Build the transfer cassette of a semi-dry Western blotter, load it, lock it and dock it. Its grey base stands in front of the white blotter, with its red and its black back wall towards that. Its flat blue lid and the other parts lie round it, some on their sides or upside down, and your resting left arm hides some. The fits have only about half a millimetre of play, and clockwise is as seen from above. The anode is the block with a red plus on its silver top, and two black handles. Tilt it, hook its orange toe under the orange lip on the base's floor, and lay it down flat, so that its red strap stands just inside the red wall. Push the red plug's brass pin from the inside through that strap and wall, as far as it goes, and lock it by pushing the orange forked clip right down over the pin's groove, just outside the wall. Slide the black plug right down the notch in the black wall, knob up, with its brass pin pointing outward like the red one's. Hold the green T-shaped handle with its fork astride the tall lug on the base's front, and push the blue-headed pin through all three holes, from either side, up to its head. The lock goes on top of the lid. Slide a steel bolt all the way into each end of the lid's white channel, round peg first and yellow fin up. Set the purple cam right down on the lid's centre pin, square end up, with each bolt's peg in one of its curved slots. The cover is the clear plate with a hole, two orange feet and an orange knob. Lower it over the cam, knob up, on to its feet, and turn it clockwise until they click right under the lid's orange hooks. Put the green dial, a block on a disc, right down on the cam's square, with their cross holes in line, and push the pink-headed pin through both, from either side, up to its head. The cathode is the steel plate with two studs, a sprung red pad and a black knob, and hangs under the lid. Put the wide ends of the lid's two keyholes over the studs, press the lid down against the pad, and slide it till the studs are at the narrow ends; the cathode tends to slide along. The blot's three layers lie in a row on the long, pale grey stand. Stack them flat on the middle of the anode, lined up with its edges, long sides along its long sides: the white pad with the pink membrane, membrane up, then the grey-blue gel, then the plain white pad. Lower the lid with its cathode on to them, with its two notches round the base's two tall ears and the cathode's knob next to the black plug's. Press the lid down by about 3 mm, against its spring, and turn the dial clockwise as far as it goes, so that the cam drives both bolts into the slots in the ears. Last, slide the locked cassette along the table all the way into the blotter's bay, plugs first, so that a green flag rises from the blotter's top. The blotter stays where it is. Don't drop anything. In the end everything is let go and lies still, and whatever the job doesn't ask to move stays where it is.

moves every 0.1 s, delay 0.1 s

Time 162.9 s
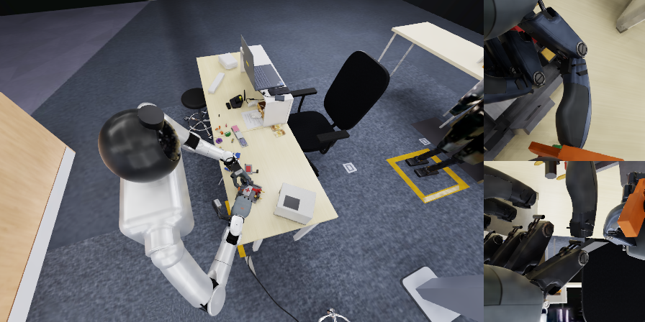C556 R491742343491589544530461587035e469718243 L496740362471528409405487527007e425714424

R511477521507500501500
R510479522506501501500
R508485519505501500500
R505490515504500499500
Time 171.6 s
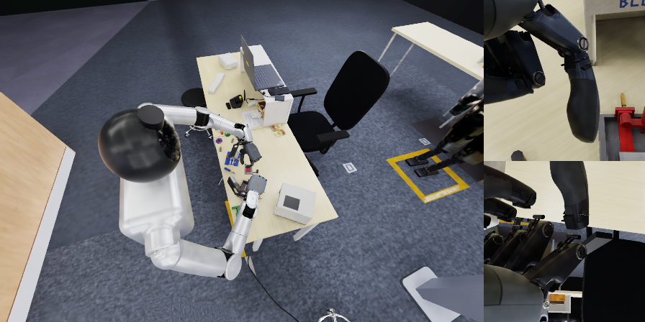C556 R510734367491593536533468589013e484717270 L503731395468588465429502570023e443689449

R512503505494501500492 L501500508505504496500
R513502505494501500492 L501499508505504496500
R513503506495501500492 L502498508505503495500
R513503506495500499492 L502499508505503495500
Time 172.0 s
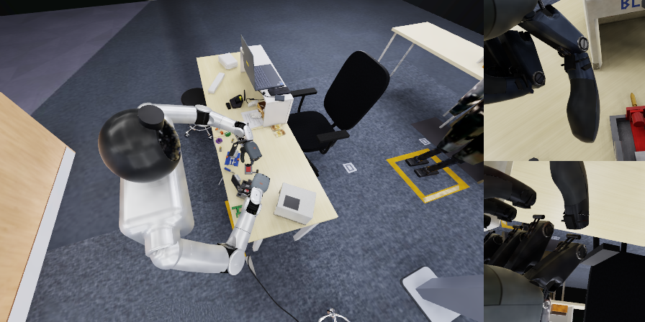C556 R515736368491596528534476591013e487714274 L504730397471592473432501574023e444687450

R509501504496500499492 L501499506504503497500
R509502504496500499492 L500500504
R510506503495501500492 L499501502
R512506503494501500492 L499502502
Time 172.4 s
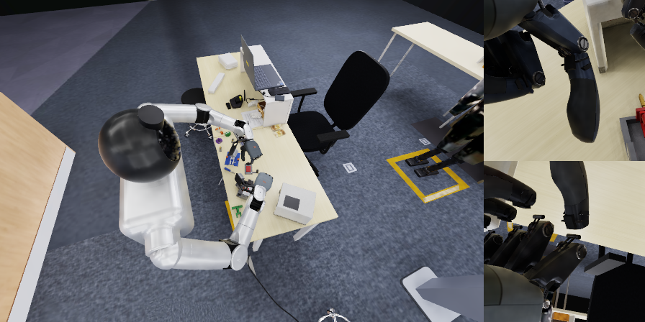C556 R519738370491597522535483592013e490712277 L504729399474594477435501576023e444685451

R512506504494501499492 L499502501
R512506504495500499492 L500502501
R508504503496500499492
R507505502497501499492
